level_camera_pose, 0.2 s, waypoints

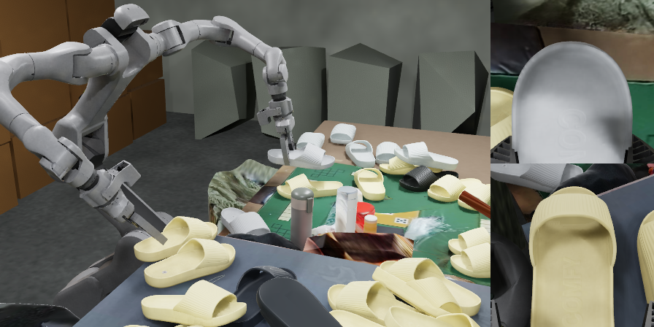R -254 701 1393, 49 77 41, 64 0 -77, 119. L 175 756 2148, 20 98 2, 28 -8 96, 91. Camera 879, 0 34 94, 100 0 0
R436675598549577541564500423119 L544689787520598502528492596091

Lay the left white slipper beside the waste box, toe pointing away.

L547690796519598501529493596084
